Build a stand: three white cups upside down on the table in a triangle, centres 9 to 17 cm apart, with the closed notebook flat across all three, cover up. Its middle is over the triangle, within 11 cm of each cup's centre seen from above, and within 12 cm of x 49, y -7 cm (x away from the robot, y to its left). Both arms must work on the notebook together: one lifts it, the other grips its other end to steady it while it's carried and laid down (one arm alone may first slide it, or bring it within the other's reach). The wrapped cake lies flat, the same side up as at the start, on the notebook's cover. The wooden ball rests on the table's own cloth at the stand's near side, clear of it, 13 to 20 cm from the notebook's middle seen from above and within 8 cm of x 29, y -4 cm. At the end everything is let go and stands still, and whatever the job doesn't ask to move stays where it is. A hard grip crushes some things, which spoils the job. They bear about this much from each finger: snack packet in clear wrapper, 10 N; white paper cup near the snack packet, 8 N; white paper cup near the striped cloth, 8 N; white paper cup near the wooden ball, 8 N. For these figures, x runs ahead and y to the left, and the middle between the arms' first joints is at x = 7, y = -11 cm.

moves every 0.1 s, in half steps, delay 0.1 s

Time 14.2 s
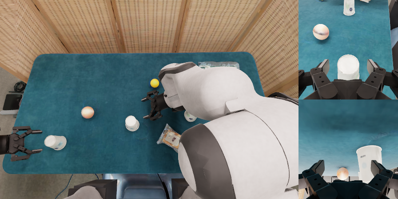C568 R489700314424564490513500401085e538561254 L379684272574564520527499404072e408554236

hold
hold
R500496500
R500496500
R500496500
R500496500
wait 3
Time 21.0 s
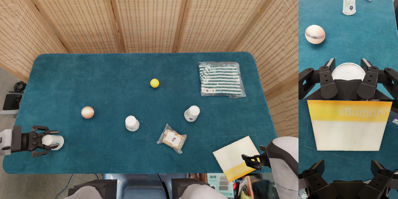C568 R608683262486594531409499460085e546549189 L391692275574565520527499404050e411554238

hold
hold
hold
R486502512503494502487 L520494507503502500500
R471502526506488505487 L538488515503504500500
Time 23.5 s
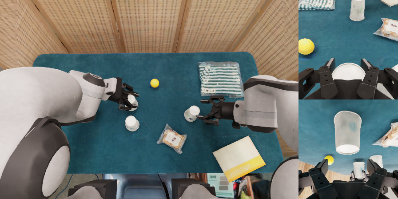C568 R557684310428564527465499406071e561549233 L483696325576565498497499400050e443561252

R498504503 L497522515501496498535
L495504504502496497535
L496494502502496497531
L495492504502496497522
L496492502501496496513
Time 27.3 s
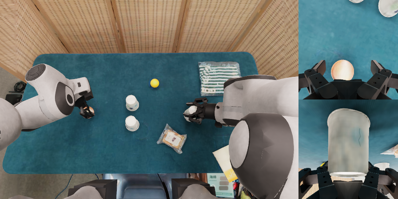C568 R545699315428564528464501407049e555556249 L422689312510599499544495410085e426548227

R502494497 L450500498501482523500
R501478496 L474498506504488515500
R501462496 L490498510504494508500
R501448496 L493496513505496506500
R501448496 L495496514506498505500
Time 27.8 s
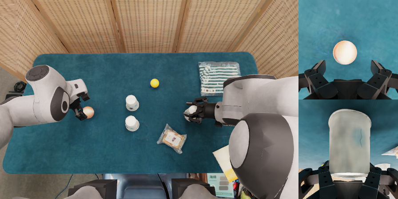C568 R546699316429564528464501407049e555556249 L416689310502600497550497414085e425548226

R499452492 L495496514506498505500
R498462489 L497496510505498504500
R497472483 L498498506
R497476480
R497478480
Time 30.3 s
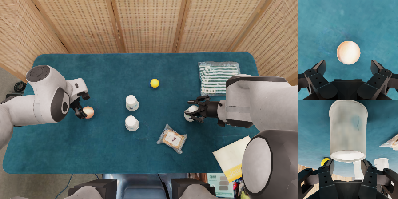C568 R546692315429564528464500407049e557553242 L415689311500600500551500414085e425548226

hold
R497500500500500500523 L502518501
R497500500500500500523 L503536500
R500512500500500500519 L502570501
R503522500500500500511 L503600502
R504532498 L499604504
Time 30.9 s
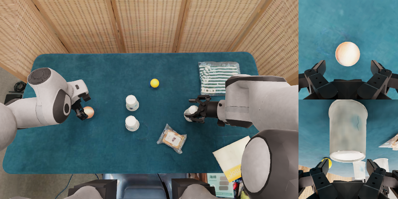C568 R546693315429565527464500407070e557553243 L416692311501600501552500415085e426549229

R504538501 L498600506
R502536504 L494580508
R501534506 L491560513
R500522507 L490540517
R501512508505502504500 L490524517
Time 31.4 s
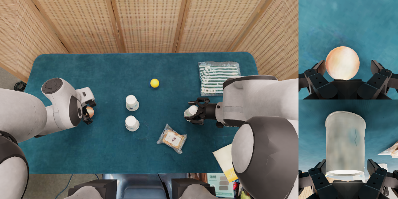C568 R546699313429566525465498406072e556555248 L417706309500600500552500415085e432553241

R501504508505502504477 L493516517500502500470
R501498508506502505477 L494512515500502500470
R501496508506502505480 L495512514500502500474
R503496507506502502489 L496512512500502500484
R502498504 L495512511498502499494
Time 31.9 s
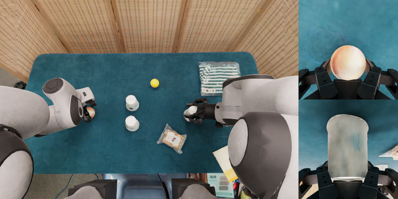C568 R546700314429565526465499406049e555556250 L416707310500600500552500414061e432554243

L494512508498502499494
R499490502 L496496505498500499494
R498482499 L496482502
R498474499 L498468499
R498464499 L500452497
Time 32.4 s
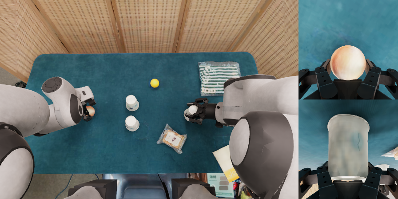C568 R546700315429564527464500407048e556556249 L415707312500600501551501414060e432554243

R500468497 L504454495
R500472493 L510460493
R501480488 L513468489
R501486486 L512476487
R500488483 L512480484
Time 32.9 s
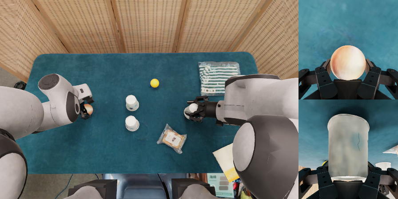C568 R546697316428563529464502407048e556555247 L414703313500600501551501414060e431553241

R500488483 L511480485
R501488486 L511480488
R501490491 L508484489
R502494494 L504492491
R502498497 L501498491
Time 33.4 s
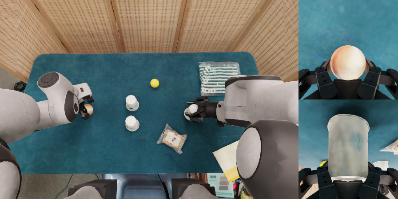C568 R546695315428564527465500406048e557554246 L416701312500600500552500414060e430552238

L499502494
hold
R500504503 L498504503
R499504502 L499502504
R499504502 L499502504
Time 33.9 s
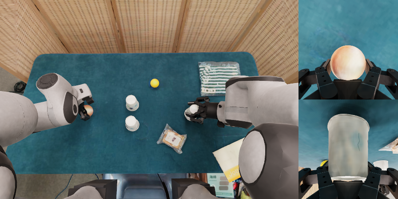C568 R546695314429564527464500407048e557554244 L416701311501600499552499414060e430552237

R499504502 L499502504
R499504502 L499502504
R499504502 L499502504
R500504503 L499502504
R500504503 L499502504
R502504501 L499502504
R503504502 L499502504
R483502503500496500500 L516502492500494503490
R463502503500490500500 L534500477500486503490
R420500504502480501500 L574498445502472501490
R385498506502472501500 L607496417503460500490
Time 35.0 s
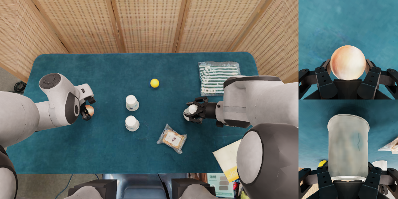C568 R543695314428565525468500405048e555554245 L420701310499600498557499418060e430551235

R352498507500464500500 L633490391504450498490
R335498510500460500500 L645484378505444496490
R330500510500460500500 L651478372506440495490
R333502510500458500500 L650476371505438494490
R343506510500460500500 L642480375505440494490
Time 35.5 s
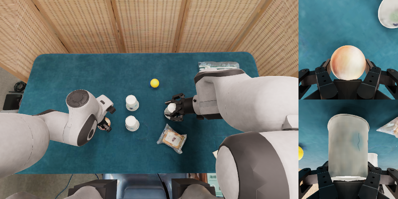C568 R516694314423564508490500400048e548555246 L443701292497600498579501438060e431548227

R351508511498462499500 L633484384505440496490
R387520513498470499500 L597506410505454496490
R417532512500478497500 L566528436505468496490
R457538511500488500500 L529536464502482497490
R483538510 L507540480500488497490
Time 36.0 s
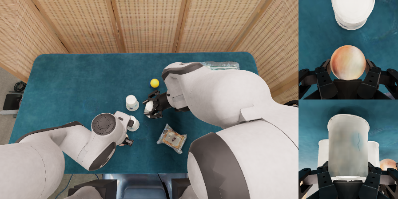C568 R490696314424564491512500401048e540558251 L466702274499600500593501464060e433547219

R498526503500498500536 L499530492500492497490
R502514497502500501536 L498520496
R501504498503500502533 L498512499501498498524
R500498500505500504525 L500506500501498498524
R500498500505500504516 L500504500501498498524
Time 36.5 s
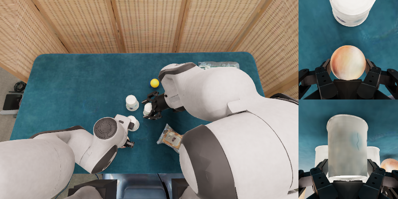C568 R490700313425565489512498401077e538561254 L465705274499600500594500467064e436548223

R500498500505500504508 L501504498501498498521
L500504497500500500511
L498504496
L498502496
hold
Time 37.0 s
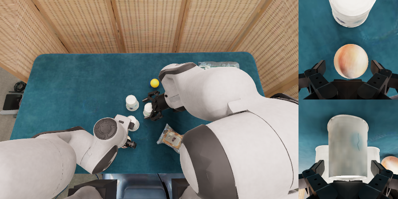C568 R491700314425565489513499401084e538561254 L466706274500600500595500468085e437548223

hold
hold
hold
hold
hold
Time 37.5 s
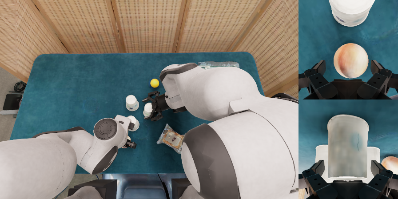C568 R490700314424564491512500401084e540560253 L466706273500600500595500467085e437548223

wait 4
R507478500
R516460502
R539430501
R558404498
R601406479492514494500
R631416461487528491500
R655440439485540487500
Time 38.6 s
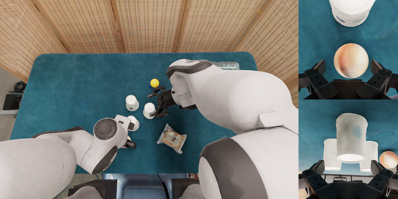C568 R502688315425566495507501400084e546554243 L466706273500600500595500467085e437548223

R666462427483548483500
R665476422481552482500
R660482421481554482500
R658482424483554483500
R659482427484552481500
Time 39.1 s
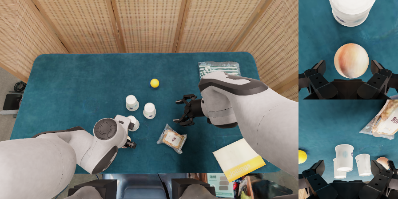C568 R535685304435575512475494403084e556547224 L466706273500600500594500467085e437548223

R656480427486552482500
R655480429486554482500
R651482424487556483500
R649484420487556483500
R645486415487556483500
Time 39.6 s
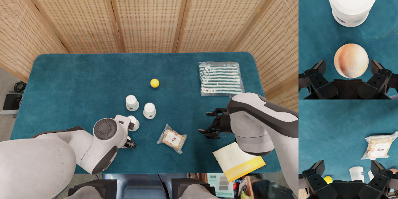C568 R563684293451584524447493416084e560546206 L466706273500600500594500467085e437548223

R645486412487556483500
R641486407487556483500
R639488403488556482500
R632490403490554483500
R623492404489552485500
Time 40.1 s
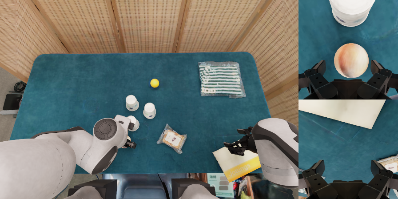C568 R592684276471591531421496439084e554548192 L466706273500600500594500467085e437548223

R594494420489542487500
R570498434490534490500
R534500460491522496500
R509502477493512500500
R495504489494506501500
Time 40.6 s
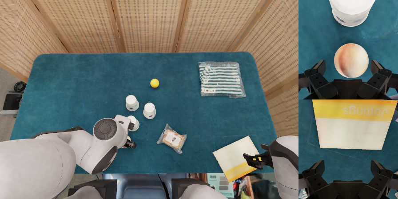C568 R610682263487593533409502459084e547548190 L466706273500600500594500467085e437548223

R490506493494504501500
R490506493494504501500
R489506495495504504500
R489506492
R490506493
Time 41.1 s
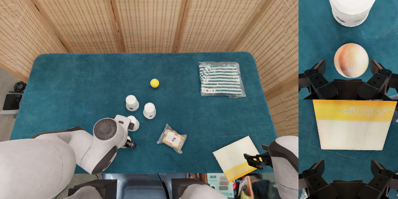C568 R610682263487594532408501460084e546548190 L466706273500600500594500467085e437548223

R490504493
R491504496
R490504497
R491504499
R491502499
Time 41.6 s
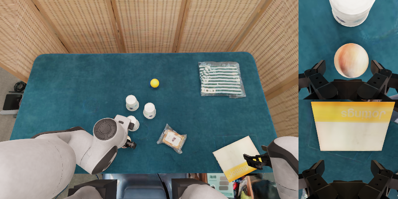C568 R610682262487594532408500461084e546548190 L466706273500600500594500467085e437548223

R494502498
hold
hold
hold
hold
R498504489501504508460
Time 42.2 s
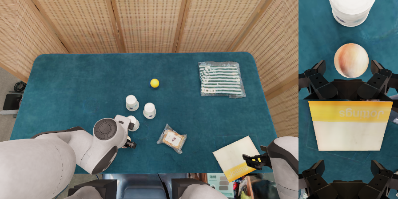C568 R609683262486594531408500461084e546548190 L466706273500600500594500467085e437548223

R496508478502508518460
R496516455503518537460
R503520438505526551460
R518520427507534562462
R536518420510536569471
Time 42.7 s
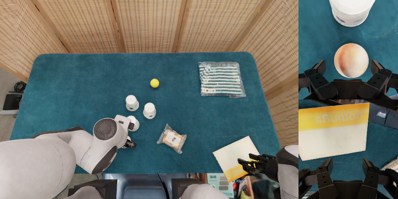C568 R600687253465587535408474471045e551548192 L466706273500600500594500467085e437548223

R549522415507536572480
R557530408505536572489
R561540401502534573500
R562552397500532572500
R560568403499530573500
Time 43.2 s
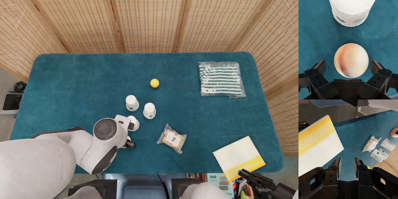C568 R597687238437556554429431490025e575551207 L466706273500600500594500467085e437548223

R555582409499530573500
R549602425501530574500
R543616440502528576500
R541628460505526572500
R538634475507526569500
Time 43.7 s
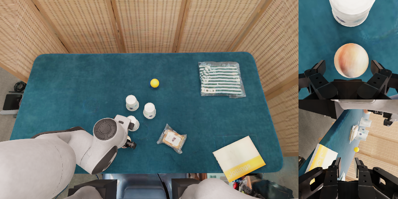C568 R598695227432520571472404501025e611574223 L466706273500600500594500467085e437548223

R539622486503520557500
R539606491503516544500
R540580492501508523500
R542558493499502509500
R542542493
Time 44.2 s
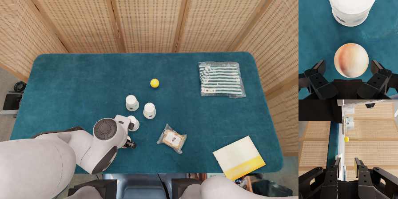C568 R597707226438498579502400499025e629599220 L466706273500600500594500467085e437548223

R542534496496498495500
R538532498497498493500
R534534497496498492500
R527532497497498493500
R518526496
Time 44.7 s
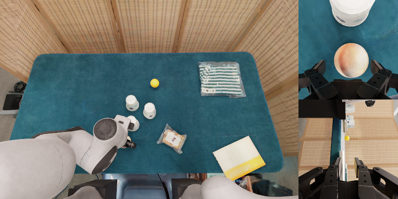C568 R602710226438499579501400499025e630603220 L466706273500600500594500467085e437548223

R508518496
R501510498
R498504499
hold
R499496502
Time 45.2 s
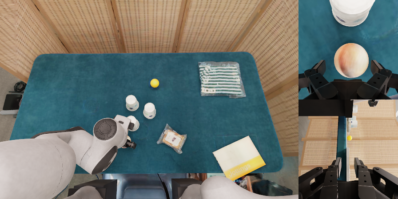C568 R603712225438499578501400500025e631605220 L466706273500600500594500467085e437548223

R499496502
R499496502
R499496502
R499496502
R499496502
R499496502
R500496500
R500496500
R498496499
R497496500
R496498499
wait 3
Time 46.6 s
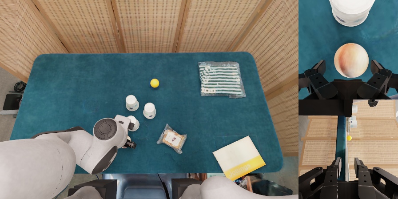C568 R602712226438499578500400499025e631605221 L466706273500600500594500467085e437548223

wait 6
R492500511
R484500523
R469500539
R459500557
R457500560
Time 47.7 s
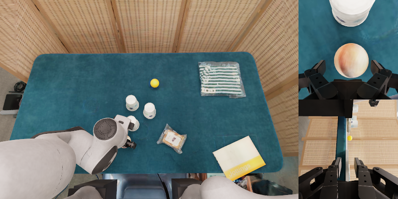C568 R600712228438500578500400500025e630604222 L466706273500600500594500467085e437548223

R460498555
R475498538
R488498523
R498500513500500500475
R501500508500502500475
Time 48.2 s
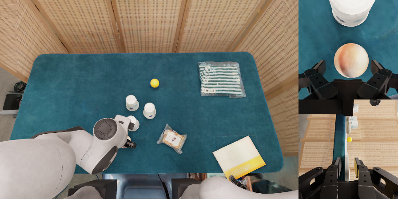C568 R594712235437500578500400500022e629602226 L466706273500600500594500467085e437548223

R503500507500502500478
R501500506500502500487
R501480506502500501493
R502462504502500501493
R503446502502500501493
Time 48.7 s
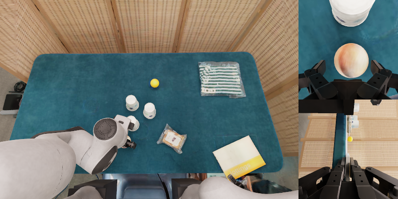C568 R594711236438500578500400500007e628600226 L466706273500600500594500467085e437548223

R503436500
R501444496
R499458492
R496470492498496506493
R494480491498496506493
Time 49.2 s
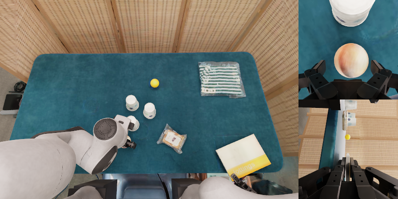C568 R595705237439501579497400499007e626594225 L466706273500600500594500467085e437548223

R494486491498494506493
R495488489498494506493
R499488492499496504493
R501490496
R502492497
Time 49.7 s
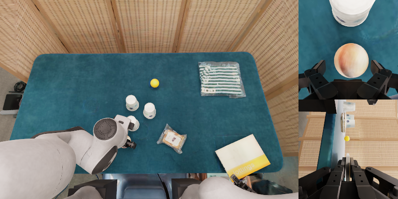C568 R594704236438501578499400500007e625593226 L466706273500600500594500467085e437548223

R503494500
hold
hold
hold
hold
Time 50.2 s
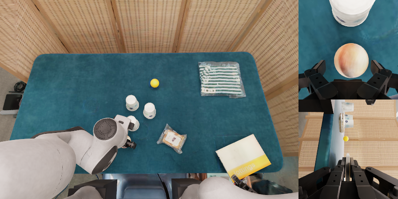C568 R594703236438500578500400500007e624592227 L466706273500600500594500467085e436548222

hold
R494488508500488500493 L506482499
R487474518500478500493 L511466495
R474442540500454500493 L516430502
R464414560500434500493 L518400506
R454396580500416497493 L535390527500498483500
R449390591500408497493 L548392547497496466500
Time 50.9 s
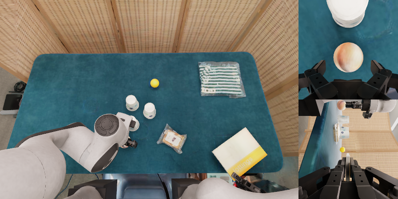C568 R591693241419498558502400499007e617585234 L468696275500600499595500468085e430546215

R448394596501404496493 L561408559492494443460
R452402591501404496493 L572426564487494426460
R465416590501406496493 L582440574485494418461
R476426591501408496493 L591444585486494416471
R487438604500408497493 L599448596488494417481
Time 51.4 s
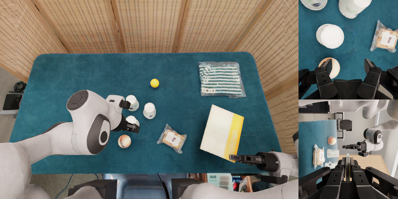C568 R582675257400499505501400500007e599571247 L479681285539592493589461477056e420546211

R496448615500408497493 L600454607490494419490
R504464624500410500493 L601466610490492421500
R513480630500412500493 L598478610492490425500
R520500613498428503493 L604494605494490427500
R524516594496444505493 L611506599493488428500
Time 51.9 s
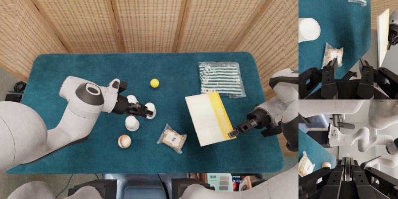C568 R580663278415503448498400499007e588572258 L500665300585552488551414491042e430549225

R524526559495468506493 L613522589493488431500
R521528532497486508493 L613534579492488435500
R518524516497498508493 L593544562495490449500
R513518509499502509493 L572546547496492460500
R509512509500502507493 L539542535501494478500
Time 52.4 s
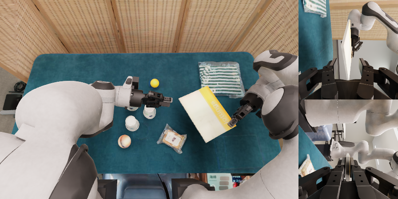C568 R582664287427502432497400500007e587580267 L522661311599507492507400501042e455560244

R504512508500502507493 L513534529503494490500
R500510507501500506493 L500526524504494498500
R497510508 L495522521504494501500
R496506505 L496522516504494501500
R498502503 L497524515504494501500
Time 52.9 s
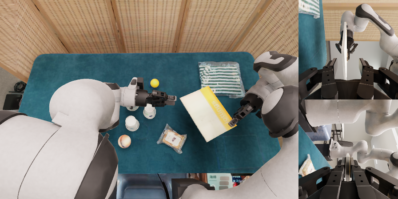C568 R583666287427500432499400501007e588582268 L525663313600499492499400502042e461566250

L497524510503494502500
L500520507
L502514504
L502506504
hold
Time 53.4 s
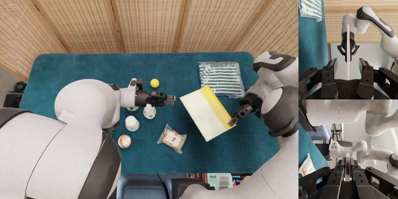C568 R583666288426500432500400500007e589583268 L525666315600499494499400501042e461567251

R496498499
R496498499
R496498499
R496498499
R496498499
R496498499
